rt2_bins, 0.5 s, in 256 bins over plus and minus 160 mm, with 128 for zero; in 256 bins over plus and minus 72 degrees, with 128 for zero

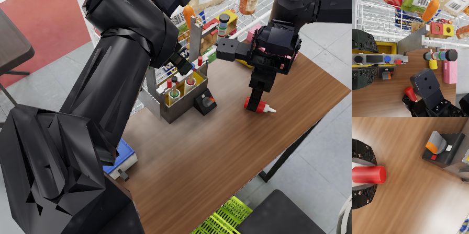R 385 -152 35, -1 0 -100, 47 -88 0, 34. L 524 -3 202, 0 -48 -88, -100 -2 1, 25. Camera 178 310 774, 38 -31 -87, -65 -76 -1

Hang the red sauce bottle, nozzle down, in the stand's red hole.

0 157 112 181 131 100 120 255 128 128 128 128 128 128 185
